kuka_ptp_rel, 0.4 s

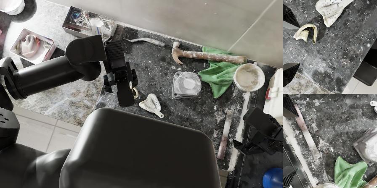R joints 87 -87 -52 -134 -33 42 20, 270 -321 128, 18 21 -96, 92 -38 9, 98. L joints -23 42 -51 -111 -45 -6 -91, 287 141 83, -11 -1 -99, -53 85 5, 73. Camera 107 1 977, 20 7 -98, 32 -95 0

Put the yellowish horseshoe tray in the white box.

R: GRIP(99.6)
L: PTP_REL {A1 -4.08, A2 -3.85, A3 -4.06, A4 7.65, A5 1.45, A6 -10.29, A7 3.37}
L: GRIP(73.9)
